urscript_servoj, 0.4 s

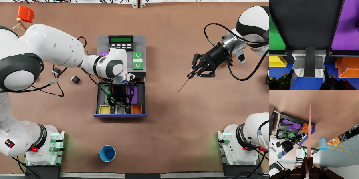R joints -3 -31 21 -152 61 96 52, 237 -221 318, -38 68 -63, -87 -50 -1, 7. L joints -38 27 -17 -126 -30 120 -31, 144 111 61, -69 0 -73, 0 -100 0, 55. Camera -99 22 1033, 36 1 -93, 0 -100 -1
servoj([-0.0446, -0.5330, 0.3655, -2.6512, 1.0579, 1.6838, 0.9033]) # right
rq_move(235) # right
servoj([-0.6546, 0.4764, -0.2882, -2.1991, -0.5254, 2.0859, -0.5479]) # left
rq_move(97) # left

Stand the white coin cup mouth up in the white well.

rq_move(255) # right
rq_move(54) # left
